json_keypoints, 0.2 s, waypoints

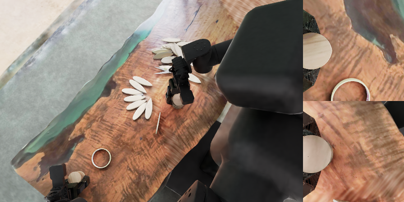R 187 -102 8, -22 22 -95, 71 70 0, 56. L 388 437 9, 20 -23 -95, -77 -64 -1, 53. Camera 156 193 985, 14 -23 -96, -85 -53 0
{"right": {"points": [213.5, -128.4, 122.5, 160.2, -128.9, 8.4, 214.5, -75.5, 8.2]}, "left": {"points": [364.1, 463.9, 123.4, 359.7, 413.3, 8.7, 415.7, 460.3, 9.1]}}

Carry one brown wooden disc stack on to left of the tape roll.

{"right": {"points": [213.2, -127.3, 122.3, 172.3, -115.9, 8.0, 203.1, -86.2, 8.0]}, "left": {"points": [364.2, 463.8, 123.4, 372.4, 424.0, 8.8, 403.0, 449.7, 9.0]}}
